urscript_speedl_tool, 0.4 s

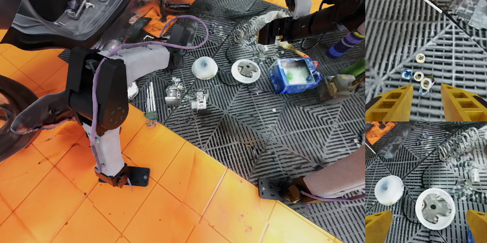R 304 362 426, -29 75 60, 95 17 25, 93. L -81 505 450, -19 77 61, 96 1 29, 35. Camera 560, -4 95 30, 100 4 0

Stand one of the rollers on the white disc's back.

speedl(in_tool([0.000, -0.003, -0.003, -0.02, 0.00, 0.00]), a=5) # right
rq_move(3) # right
speedl(in_tool([-0.003, -0.003, 0.000, 0.00, -0.01, 0.00]), a=5) # left
rq_move(158) # left
